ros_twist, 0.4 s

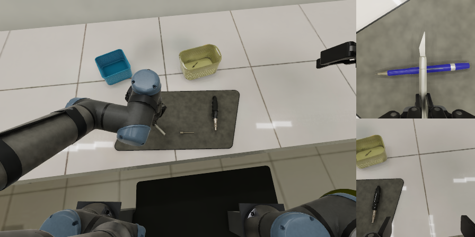R 371 -361 418, 46 0 -89, 1 -100 0, 87. L 383 111 55, 7 7 -99, 70 -71 0, 9. Camera 74 -1 748, 43 1 -90, 1 -100 -1

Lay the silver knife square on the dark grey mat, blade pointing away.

right_twist: {linear: {x: 0.000, y: 0.000, z: 0.000}, angular: {x: 0.00, y: 0.00, z: 0.00}}
right_gripper: {position: 0.087}
left_twist: {linear: {x: 0.000, y: -0.003, z: -0.001}, angular: {x: 0.00, y: 0.00, z: -0.02}}
left_gripper: {position: 0.000}
